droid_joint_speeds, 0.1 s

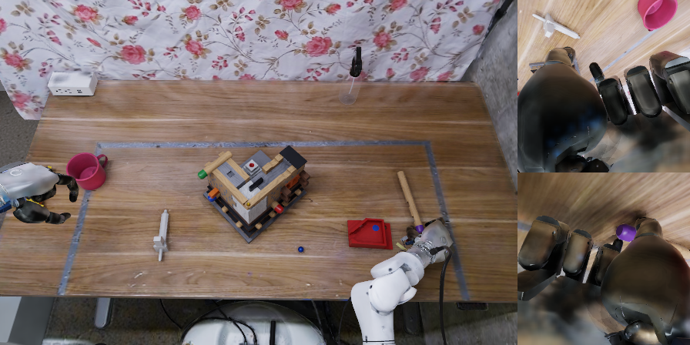R joints -63 -4 1 -104 -60 -58 3, 523 -451 13, 59 1 -81, -15 98 -11, 31, tips 1 -151 239, 2 -191 240, 9 -150 145, 31 -152 139, 49 -153 126. L joints 88 66 -44 -106 6 -26 -47, 446 398 275, -1 -25 -97, 100 -6 0, 27, tips -33 153 225, -31 189 223, -17 159 128, 3 163 122, 21 171 111. Camera 109 -12 1041, 49 1 -87, 2 -100 0

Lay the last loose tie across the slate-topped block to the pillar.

[0.00, 0.00, 0.00, 0.00, 0.01, 0.00, -0.01, 0.69, 0.000, 0.000, 0.000, 0.000, 0.000, 0.000, 0.000, 0.000, 0.000, 0.000, 0.000, 0.000, 0.000, 0.000, 0.000, 0.00, 0.00, 0.00, 0.00, 0.00, 0.00, 0.00, 0.69, 0.000, 0.000, 0.000, 0.000, 0.000, 0.000, 0.000, 0.000, 0.000, 0.000, 0.000, 0.000, 0.000, 0.000, 0.000]
